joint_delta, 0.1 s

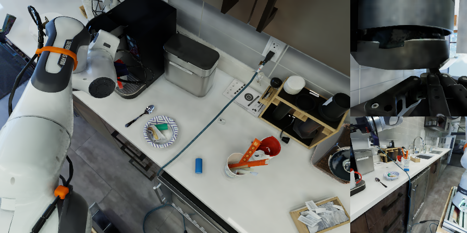R joints -24 19 70 -105 94 171 -119, 607 475 349, 47 83 -30, -87 49 -2, 0. Camera 323 -171 944, 34 30 -89, 67 -75 0

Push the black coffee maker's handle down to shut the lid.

R498496500501490495515501
